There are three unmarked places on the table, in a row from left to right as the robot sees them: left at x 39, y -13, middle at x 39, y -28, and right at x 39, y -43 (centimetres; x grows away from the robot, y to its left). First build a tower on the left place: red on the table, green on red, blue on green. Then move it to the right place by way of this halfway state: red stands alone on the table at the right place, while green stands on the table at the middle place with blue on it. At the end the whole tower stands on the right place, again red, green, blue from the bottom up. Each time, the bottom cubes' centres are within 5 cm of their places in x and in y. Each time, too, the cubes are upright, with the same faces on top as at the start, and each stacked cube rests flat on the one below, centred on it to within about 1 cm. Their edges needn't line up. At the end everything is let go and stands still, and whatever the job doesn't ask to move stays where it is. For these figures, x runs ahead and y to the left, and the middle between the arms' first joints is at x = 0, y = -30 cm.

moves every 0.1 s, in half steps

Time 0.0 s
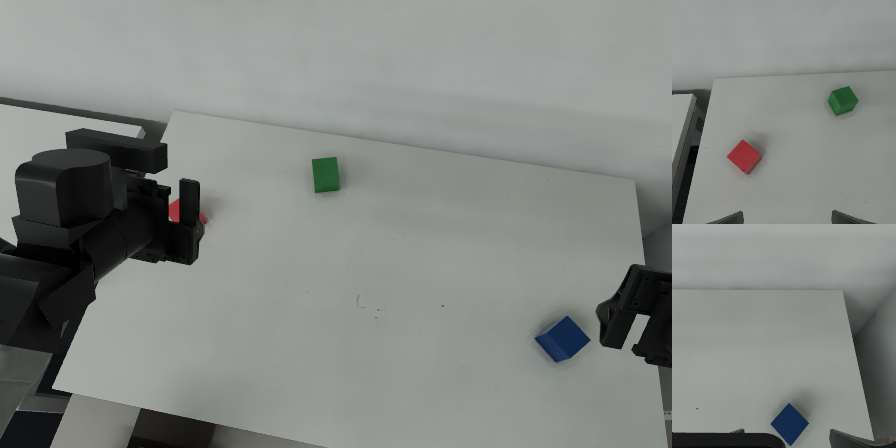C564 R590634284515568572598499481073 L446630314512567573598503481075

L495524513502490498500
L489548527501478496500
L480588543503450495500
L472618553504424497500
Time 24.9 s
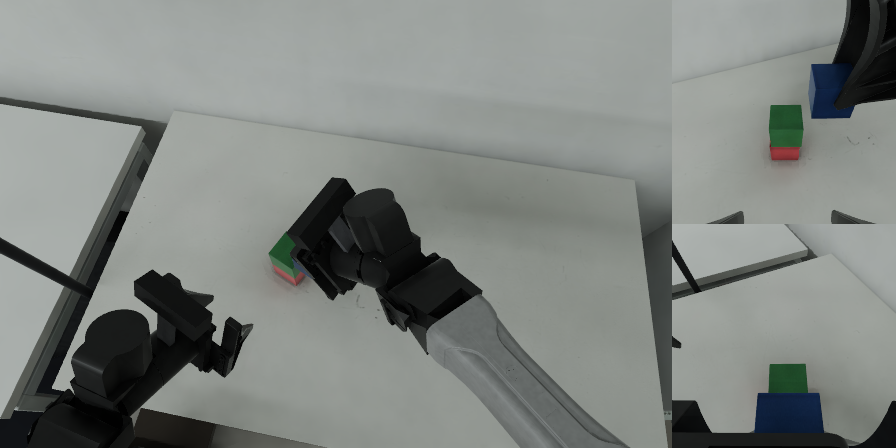C564 R491654309435561545558502582045 L460657289548549573584500445074

R450494535
R432502547
R430510545502498500490
R458518525
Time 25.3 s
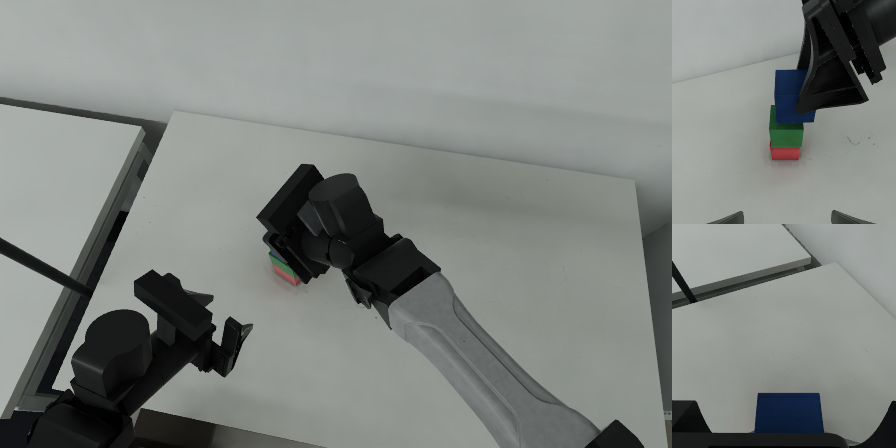C564 R480657316434560545556501583045 L460657289547549573584500445074

R484524511
R502514502
R505502503
R503500504
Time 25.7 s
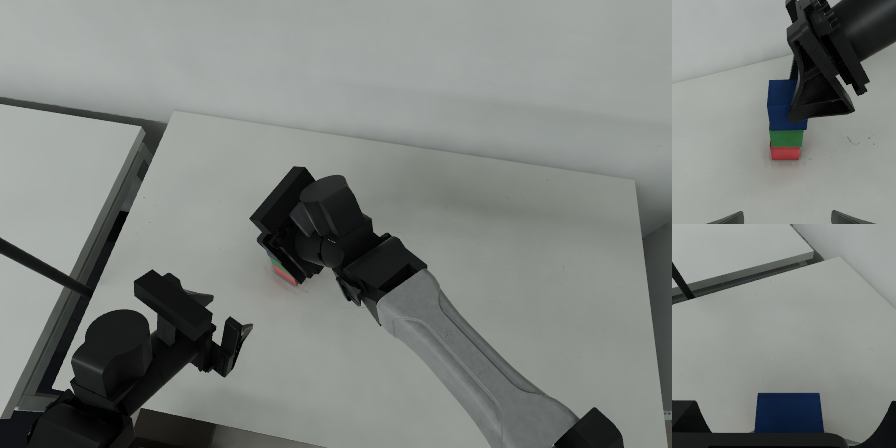C564 R479660316434561544556501583045 L460657289547549573584500445074

R503496505
R503496505
R503496505
R501496504
R501496504
R501494504
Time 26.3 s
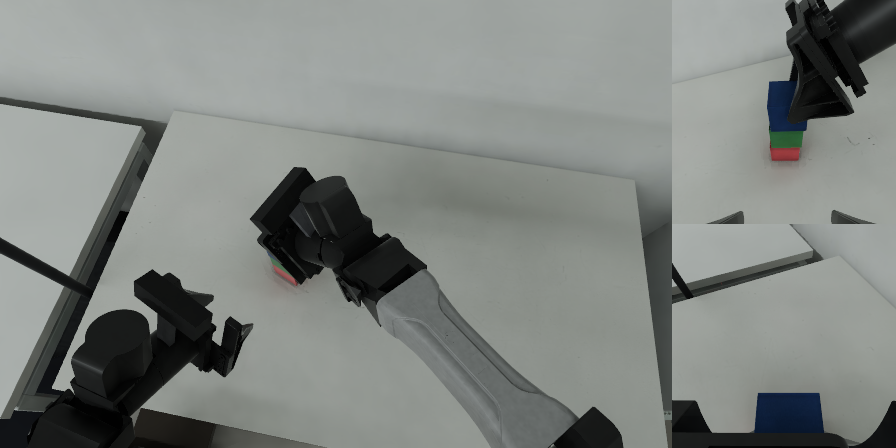C564 R479660316434561544556501583045 L460657290548549573584500445074

R501494504
R498494500
R498496500
R500496500
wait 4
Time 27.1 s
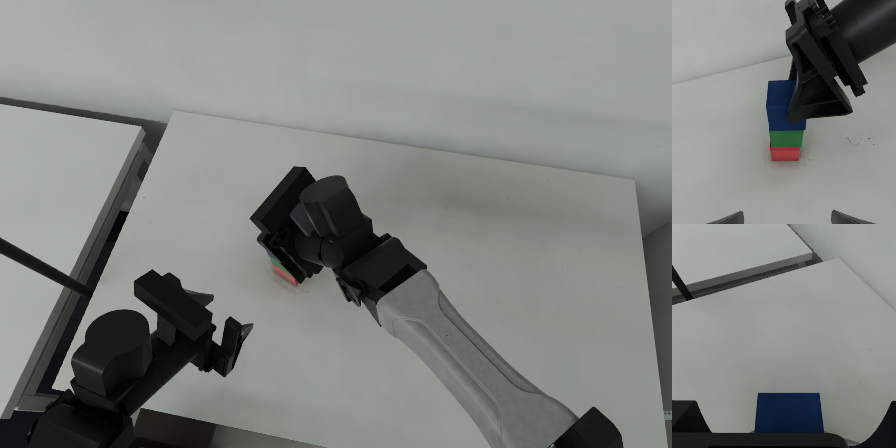C564 R479660316434561544557501582045 L460657290548549573584500445074

R500496500500500500530
R500496500500500500530
R500496500500500500529
R500496500500500500508
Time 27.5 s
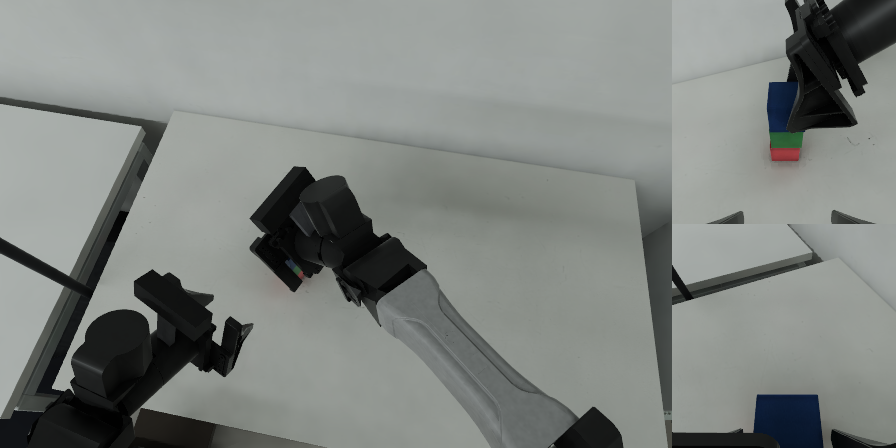C564 R479660316434561544557501582075 L460657290548549573584500445074

hold
hold
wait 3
R523486493
R549474488
